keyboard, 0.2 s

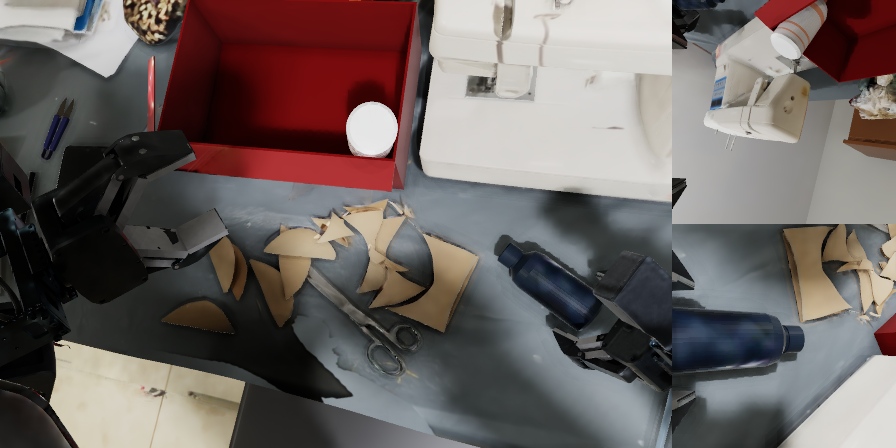R 157 683 55, -44 82 37, 64 0 76, 73. L -175 403 135, 82 27 51, 9 -93 36, 90. Camera 713, -18 96 23, 98 18 0

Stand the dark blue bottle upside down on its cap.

R> a4 f7 w3 x10
